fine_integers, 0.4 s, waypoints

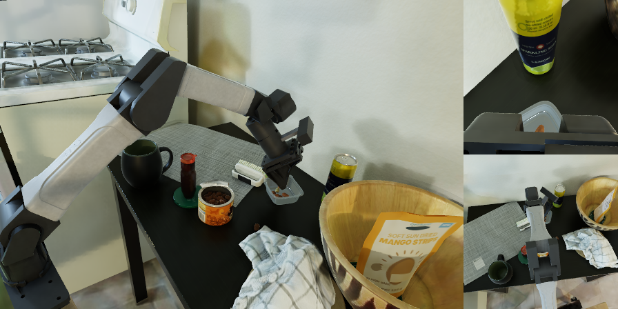R 548 -135 42, 34 -54 -77, -86 -51 -3, 8. Camera 1 -464 503, 62 59 -52, 71 -70 6
54843,-13535,4241,23321,-13489,8582,833

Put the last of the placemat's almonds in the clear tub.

55310,-13480,4958,23327,-13109,8795,0
